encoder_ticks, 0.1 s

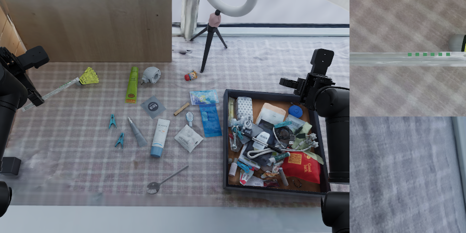R joints -43 -34 12 -61 -45 56 -13, 674 -472 42, 62 -15 -77, -23 -97 0, 75. L joints -60 39 -39 -55 -41 40 -89, 582 456 80, 11 8 -99, -80 -58 -13, 11. Camera 155 3 863, 42 -2 -91, -1 -100 2
1554,1662,2181,1355,1536,2688,1898,75,1366,2492,1606,1420,1581,2499,1033,11

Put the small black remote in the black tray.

1523,1675,2205,1416,1563,2656,1927,76,1366,2492,1606,1420,1581,2499,1033,0
